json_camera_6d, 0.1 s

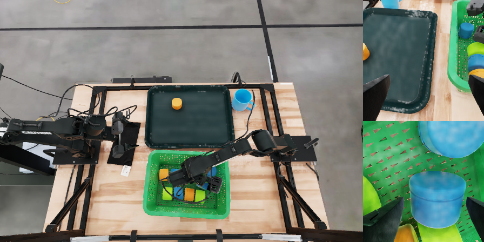R 92 277 962, 21 50 84, 90 25 -37, 62. L -190 62 897, 84 12 53, 13 90 -41, 80. Camera 1036, -1 -42 -91
{"right": {"position": [0.092, 0.277, 0.962], "rotation": [0.393, -0.831, 0.394, 0.895, 0.249, -0.370], "gripper": 0.062}, "left": {"position": [-0.190, 0.062, 0.897], "rotation": [0.527, -0.415, -0.742, 0.133, 0.902, -0.410], "gripper": 0.080}}

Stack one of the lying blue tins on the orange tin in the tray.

{"right": {"position": [0.094, 0.281, 0.970], "rotation": [0.394, -0.830, 0.394, 0.896, 0.252, -0.366], "gripper": 0.062}, "left": {"position": [-0.191, 0.062, 0.897], "rotation": [0.527, -0.415, -0.742, 0.131, 0.902, -0.411], "gripper": 0.080}}
